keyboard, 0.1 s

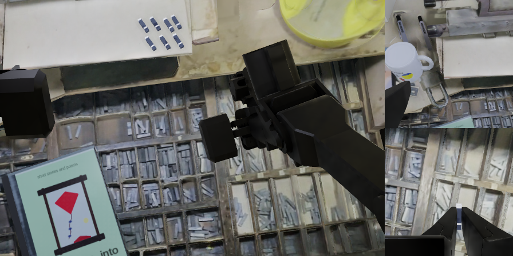R 96 801 291, -16 92 35, 95 5 31, 3. L -225 521 240, -2 65 76, 100 -2 4, 86. Camera 797, 0 94 33, 100 0 0

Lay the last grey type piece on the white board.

R> a28 r29 w4 i3 q3 j1 x3
